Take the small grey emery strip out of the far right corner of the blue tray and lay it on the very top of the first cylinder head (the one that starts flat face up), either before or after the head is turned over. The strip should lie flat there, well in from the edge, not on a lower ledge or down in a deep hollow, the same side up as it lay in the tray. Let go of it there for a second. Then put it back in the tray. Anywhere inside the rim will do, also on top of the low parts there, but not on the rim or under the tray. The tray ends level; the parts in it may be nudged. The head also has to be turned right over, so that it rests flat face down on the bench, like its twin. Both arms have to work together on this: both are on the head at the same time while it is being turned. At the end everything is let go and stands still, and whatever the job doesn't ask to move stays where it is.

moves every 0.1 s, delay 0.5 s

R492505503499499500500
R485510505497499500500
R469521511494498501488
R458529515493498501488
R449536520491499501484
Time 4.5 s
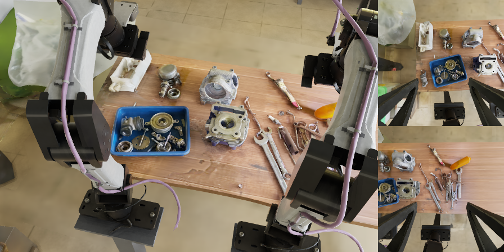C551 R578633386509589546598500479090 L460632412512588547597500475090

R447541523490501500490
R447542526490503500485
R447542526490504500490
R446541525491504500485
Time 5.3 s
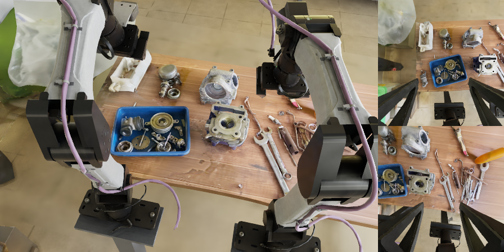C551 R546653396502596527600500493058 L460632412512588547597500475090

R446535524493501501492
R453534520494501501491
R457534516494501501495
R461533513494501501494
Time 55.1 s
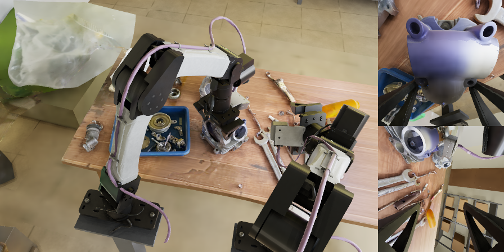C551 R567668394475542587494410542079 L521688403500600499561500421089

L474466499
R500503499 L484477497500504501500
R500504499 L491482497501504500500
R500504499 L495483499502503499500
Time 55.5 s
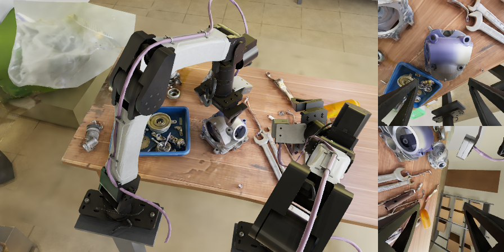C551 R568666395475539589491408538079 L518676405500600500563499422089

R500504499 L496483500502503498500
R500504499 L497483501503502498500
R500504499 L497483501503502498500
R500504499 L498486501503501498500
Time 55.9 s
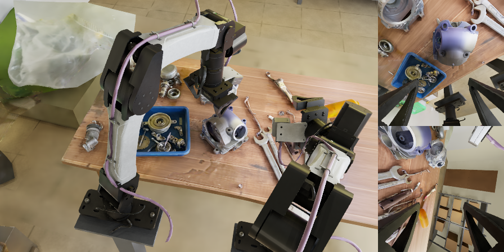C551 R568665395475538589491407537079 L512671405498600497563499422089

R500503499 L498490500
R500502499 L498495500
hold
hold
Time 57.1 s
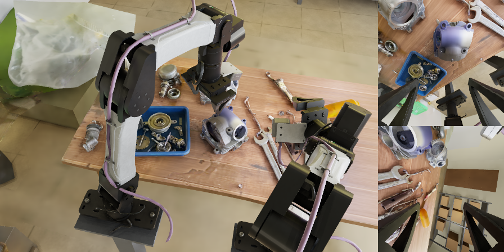C551 R568666395476538589491408537079 L511667404500600499561499421089

hold
hold
hold
hold
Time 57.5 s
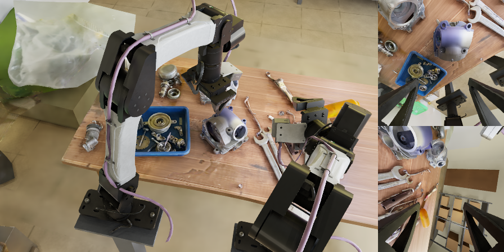C551 R568666395476539589491408538079 L511667404500600499561499421089

hold
hold
hold
hold
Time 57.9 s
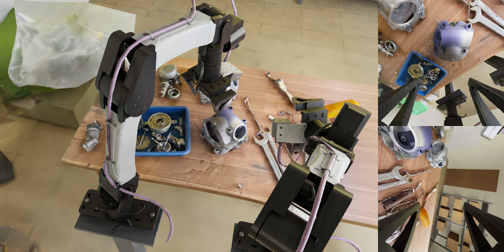C551 R568666395476539589491408538079 L511667404500600499561499421089

done
